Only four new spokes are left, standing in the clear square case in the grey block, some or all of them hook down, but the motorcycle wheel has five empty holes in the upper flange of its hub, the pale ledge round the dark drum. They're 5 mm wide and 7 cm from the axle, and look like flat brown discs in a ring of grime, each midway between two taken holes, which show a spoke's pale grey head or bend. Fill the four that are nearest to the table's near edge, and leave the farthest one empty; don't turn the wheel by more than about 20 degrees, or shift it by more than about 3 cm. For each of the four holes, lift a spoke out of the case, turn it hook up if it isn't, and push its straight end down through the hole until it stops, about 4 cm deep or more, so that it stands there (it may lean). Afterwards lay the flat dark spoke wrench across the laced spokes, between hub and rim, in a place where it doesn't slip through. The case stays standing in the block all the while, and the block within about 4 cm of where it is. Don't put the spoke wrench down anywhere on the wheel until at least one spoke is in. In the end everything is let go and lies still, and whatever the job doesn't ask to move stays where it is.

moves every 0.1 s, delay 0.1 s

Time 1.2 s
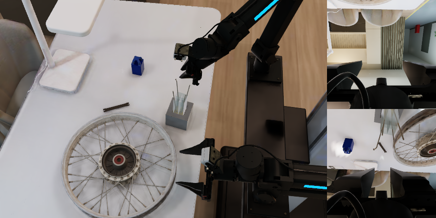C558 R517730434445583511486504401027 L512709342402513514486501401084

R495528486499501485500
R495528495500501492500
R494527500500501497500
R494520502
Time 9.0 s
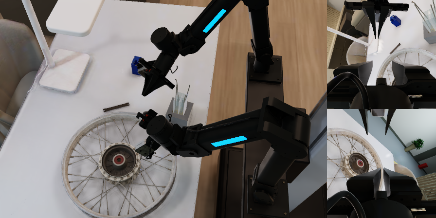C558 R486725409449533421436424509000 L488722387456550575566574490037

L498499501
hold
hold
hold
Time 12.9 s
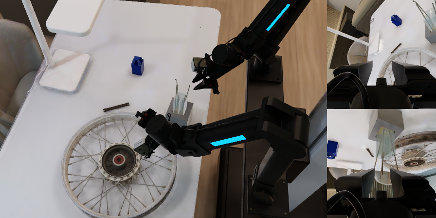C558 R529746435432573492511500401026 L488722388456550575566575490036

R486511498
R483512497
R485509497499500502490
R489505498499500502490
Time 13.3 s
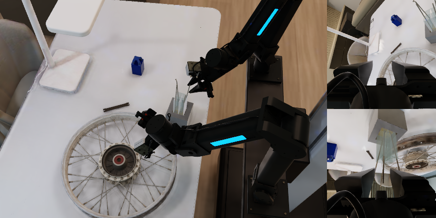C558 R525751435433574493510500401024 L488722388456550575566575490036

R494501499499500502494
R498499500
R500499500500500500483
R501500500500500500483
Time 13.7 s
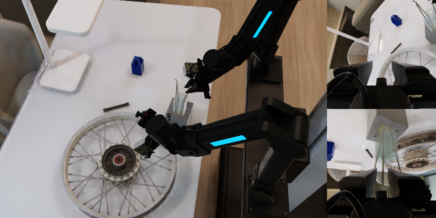C558 R523752435431572492510499401012 L488722388455550575566575490036

R501501500500500500495
hold
hold
hold
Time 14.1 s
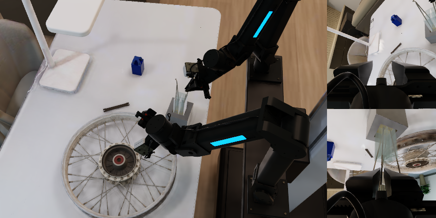C558 R523752434431572492511499401002 L488722388455550575566575490036

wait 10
R500497501
R500494501
R500484501
R499476500
R500466500
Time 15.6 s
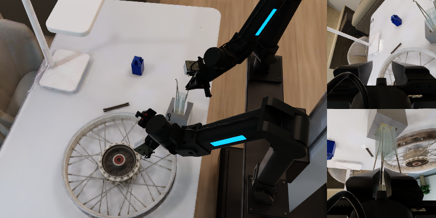C558 R523748435431572492510499401002 L488722388455550575566575490036

R502460500
R504454500
R505453501
R505456501
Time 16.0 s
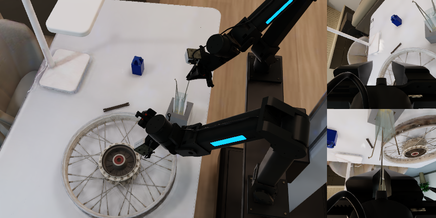C558 R523730435430571492510499401002 L488722388455550575566575490036

R505459501
R500468500497501497499
R495474500493503496499
R485486497485506494499
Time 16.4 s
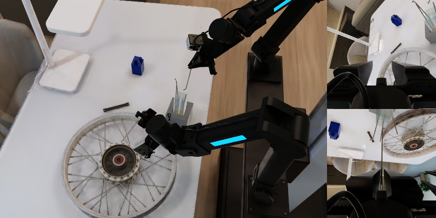C558 R523718436432573493509498400002 L488722388455550575566575490036

R476494494478508492499
R471499492473509491499
R468497490471509492499
R466496489471509493499
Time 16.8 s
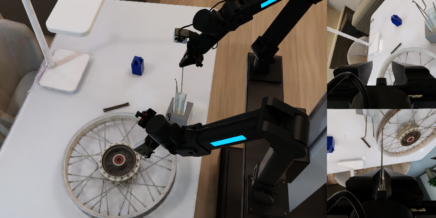C558 R515718435439577482495473404002 L488722388455550575566575490036

R466496490472510493499
R466496490472510492499
R466496491472510492499
R466496491471510492499
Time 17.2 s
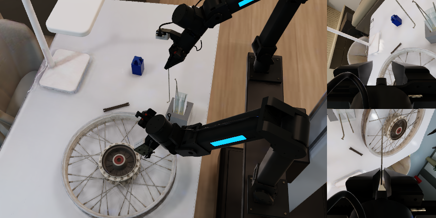C558 R503719433444575465476445420002 L488722388455550575566575490036

R466496491471510492499
R466496491472510492499
R466495492472510492499
R472496488472511492499
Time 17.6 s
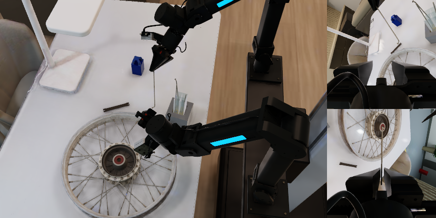C558 R489721431447566447456425451002 L488722388455550575566575490036

R478497485472511492499
R488499477471510492499
R496501472471510492499
R501501469474509492499
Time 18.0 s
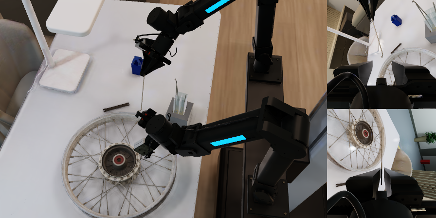C558 R484723425444552435441420486002 L488722388455550575566575490036

R501499468476508494499
R501500470483506496499
R501501472490503498499
R499500480495502501499
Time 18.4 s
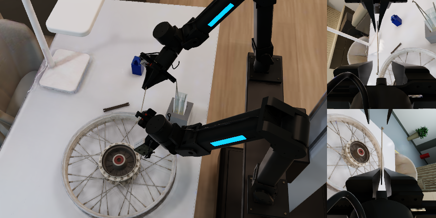C558 R486725414443543430435424507002 L488722388455550575566575490036

R499500487
R498498494
R498497496
R499498498
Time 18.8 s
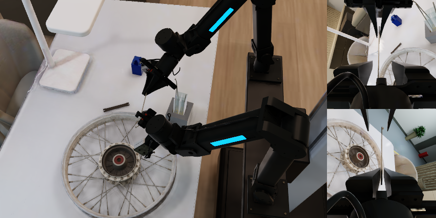C558 R486726410441541430435424510002 L488722388455550575566575490036

R499497498
R499497498
R500497498
R499498499
R500498499
hold
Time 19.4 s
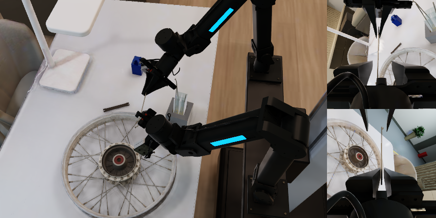C558 R486725410441540430436424510002 L488722388455550575566575490036

hold
hold
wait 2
L496503506
L492507512
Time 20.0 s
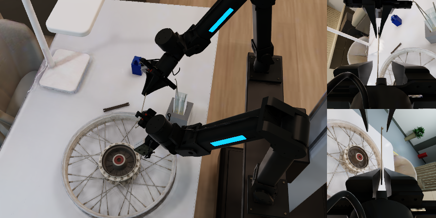C558 R486725410442540429436424510002 L487722388456550575566575489036

L489510517
L487510518
L488509516501499501479
L490508513501499501479
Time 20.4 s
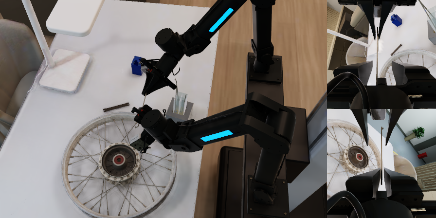C558 R486725410442540429436424510002 L484726394456550575566575489032

L494504508501499500488
L498502504
L499501501500499499483
L499501500500499499483
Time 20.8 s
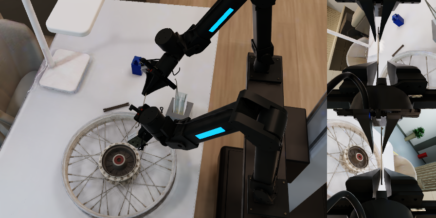C558 R486725410442540429436424510002 L482727397455549575565575490011

L501503500500500499494
R498499500 L503504499
R498499500 L502504499
L502504499
L502503499
R499498500 L502503499
L502503499
R499498500 L502503499
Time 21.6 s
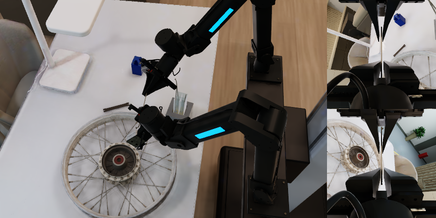C558 R486726410442540429436424510002 L481727397454548575564576490001

L502503500
L502502500
L502502500
R499498500 L502502500
L501502500
L501502500
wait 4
R499499500500500500525
R499499500500500500525
R500501500501500500517
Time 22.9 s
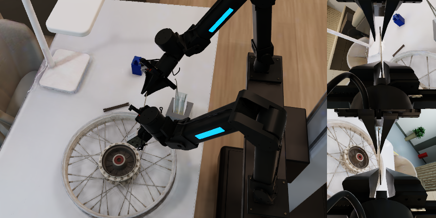C558 R486725410441540429436424510016 L482728397456549575566575490001

R502503500 L497495501
R502504500 L497495501
R502504500 L497495500
R502504500 L497496500
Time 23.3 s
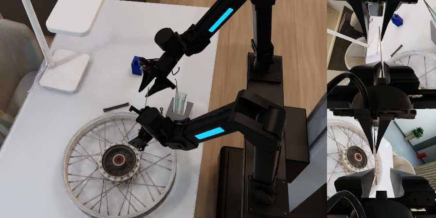C558 R485725410441539429437423510026 L482729397456550575566574490001

R503503501 L497496500
R504502502 L498496500
R512498511501499499500 L498496499
R520495519502498500500 L498497497
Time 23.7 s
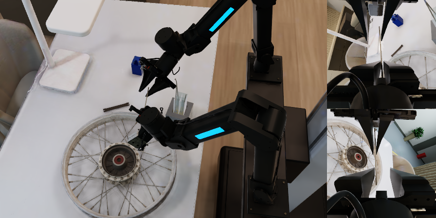C558 R486724410441539430437423509026 L482728397456549575566575490001

R524498521506494504500 L496499488497499501499
R525503518511489507500 L494501479494499500499
R524510512516485510500 L492505475486498501499
R523513509519483513500 L490506476479499502499
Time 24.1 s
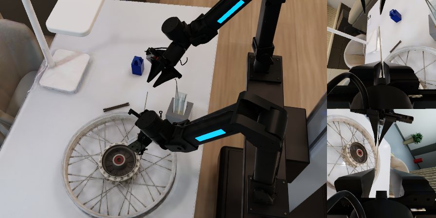C558 R493721417443540428444417497026 L481729392455554571566573486001

R522515506520481514500 L489508478474498503499
R522515507520481515500 L489511478471498503499
R521514507519481515500 L490513479469498503499
R521513507519481515500 L490513480469498503499
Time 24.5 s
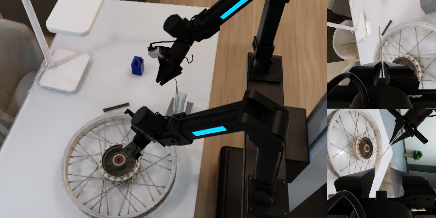C558 R499724420450547428466412466026 L478732384452572550564568464001

R522513506520481515500 L490515478469497502499
R522513506520481515500 L490514478469496502499
R521513508520482515500 L489513477469496502499
R521514509520482515500 L489512477469497502499
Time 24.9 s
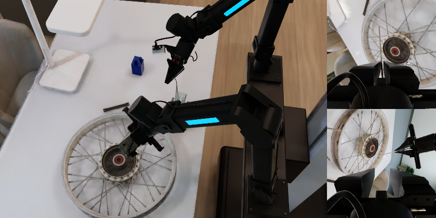C558 R505726423455555429495419441026 L474737378449584518563551442001

R521514508520482515500 L489512477469497503499
R521514508520482515500 L489511477468496503499
R521513508520482515500 L489510477468496503499
R521513508520482515500 L489509477469496503499
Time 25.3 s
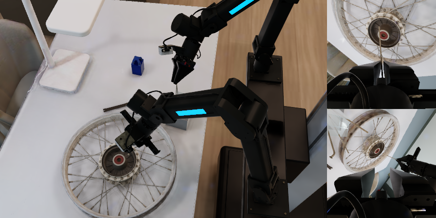C558 R512729426458563435529442424026 L470742371446582480563523426001

R521513508520482514500 L490511478471496503499
R521513508520481514500 L491512480473497503499
R521512508519481515500 L494516486482497502499
R521513507519481515500 L496518491489498502499
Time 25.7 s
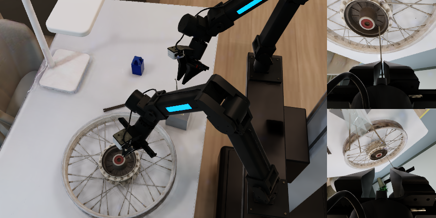C558 R517731429457569441553466422026 L468747365445572456564503424001

R520513507519482514500 L496515495495498502499
R520512507519482514500 L497510498498499502499
R515516504516486511500 L498505498
R511521500512489507500 L499502498
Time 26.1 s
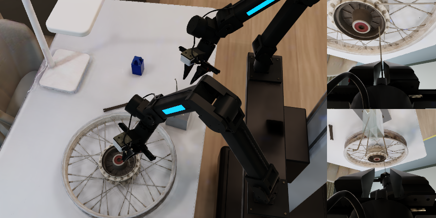C558 R523734431455573449573497432026 L467752364445569452565499424001

R503525496506494503500 L500501497
R498527494502497500500 L501501496
R498521494 L501502496
R499515496 L501501497
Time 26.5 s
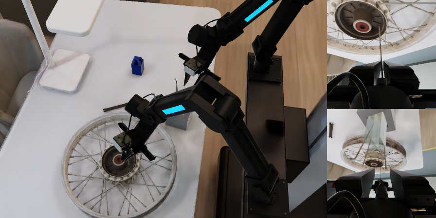C558 R523742430455574451578507438026 L467752364445568452565499424001

R501508498 L500500498
R504506499
R505505499
R506505499499501497500
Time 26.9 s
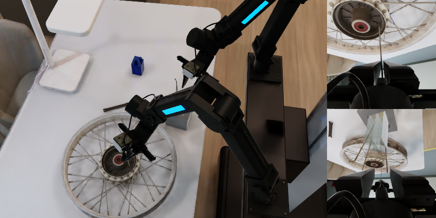C558 R522744429454574451578508438026 L467752364445568451565499424001

R506505500499501497500
R506505500500501497500
R504503500
R503502500
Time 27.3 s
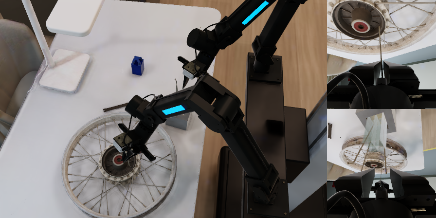C558 R523745429454574451578507438026 L467752364445568451565499424001

R502501500
hold
hold
hold
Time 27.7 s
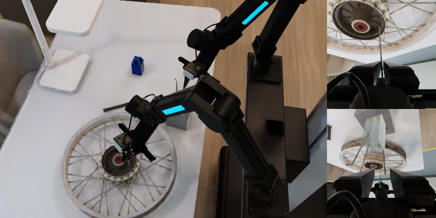C558 R523745429455575451578506437026 L467752364445568451565499424001

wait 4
L500502495
L500503489
L500504486
L499502488
L498500492
